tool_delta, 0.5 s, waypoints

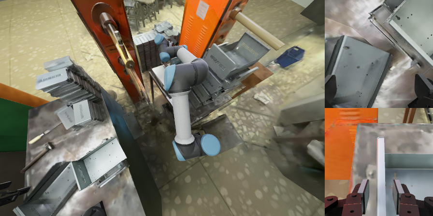R 150 661 847, 63 71 32, 48 -2 -88, 28. L -595 466 -166, 1 100 1, 99 -1 -16, 85. Camera 792, 0 93 37, 100 0 0

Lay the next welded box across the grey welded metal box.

R628584376500498502501 L500500500
